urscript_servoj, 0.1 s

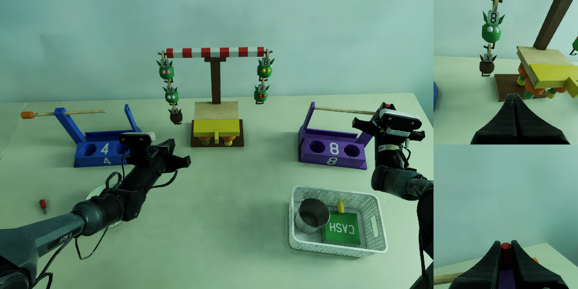R joints -15 118 -56 1 -56 -1, 515 -453 189, 96 -29 1, -29 -96 0, 12. L joints -26 98 -44 -15 -28 -6, 423 116 170, 88 -31 -37, -22 -94 25, 0. Camera 16 -12 766, 56 1 -83, 0 -100 -2
servoj([-0.2627, 2.0584, -0.9699, 0.0196, -0.9768, -0.0237]) # right
rq_move(223) # right
servoj([-0.4586, 1.7155, -0.7594, -0.2546, -0.4894, -0.0996]) # left
rq_move(255) # left

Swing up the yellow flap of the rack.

rq_move(243) # right
servoj([-0.5486, 1.8055, -0.7555, -0.2643, -0.6238, -0.0042]) # left
